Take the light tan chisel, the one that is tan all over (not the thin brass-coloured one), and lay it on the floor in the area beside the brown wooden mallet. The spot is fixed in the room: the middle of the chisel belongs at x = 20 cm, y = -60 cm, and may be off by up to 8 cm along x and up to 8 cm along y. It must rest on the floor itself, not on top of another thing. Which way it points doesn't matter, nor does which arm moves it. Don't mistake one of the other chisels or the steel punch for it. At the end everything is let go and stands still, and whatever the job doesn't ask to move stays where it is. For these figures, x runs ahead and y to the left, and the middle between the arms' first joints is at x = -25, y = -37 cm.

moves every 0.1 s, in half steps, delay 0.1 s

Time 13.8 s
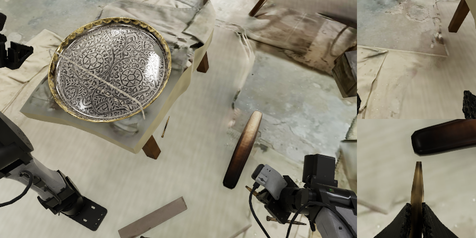C561 R556691293461587529563503578013 L390641386534557575590502457094

hold
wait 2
R516484515500504500490
R530470532500508500490
R548462553502510499490
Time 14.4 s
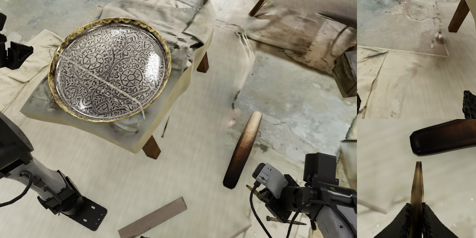C561 R557689294461587529564503577013 L390641386534557575590502457094

R554466557502512499490
R552476551497510499490
R551488549496510500490
R554496552496512500490
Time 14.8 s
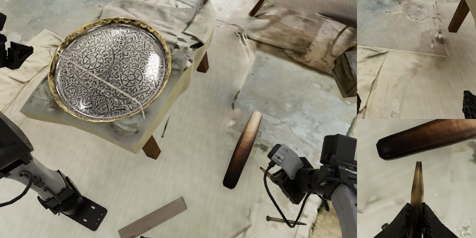C561 R566683305464587533569501572013 L390641386534557575590502457094

R558500555497512499490
R544502539497510499490
R543510542497510499490
R547520545497512499490
